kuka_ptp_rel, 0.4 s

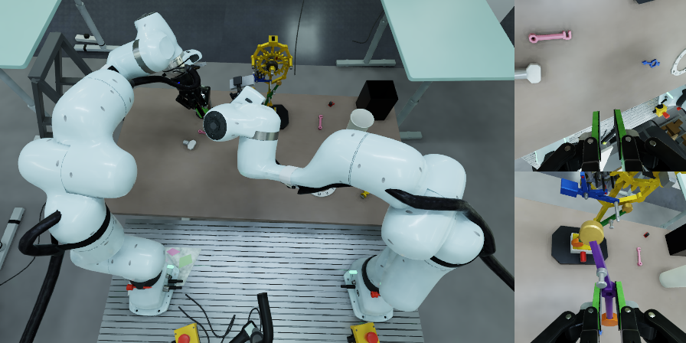R joints 60 8 -3 -103 -49 109 69, 474 17 257, 66 -33 -67, -2 -91 42, 19. L joints -8 7 0 -103 -25 94 4, 509 230 200, -30 -38 -88, -1 -92 40, 20. Camera -143 27 1050, 44 0 -90, 3 -100 1

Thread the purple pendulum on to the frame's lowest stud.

R: PTP_REL {A1 -1.70, A2 0.81, A3 -4.20, A4 -16.01, A5 -35.08, A6 16.17, A7 32.13}
R: GRIP(0.0)
L: PTP_REL {A1 -2.28, A2 0.96, A3 -2.27, A4 -0.79, A5 10.10, A6 5.09, A7 19.05}
L: GRIP(20.4)
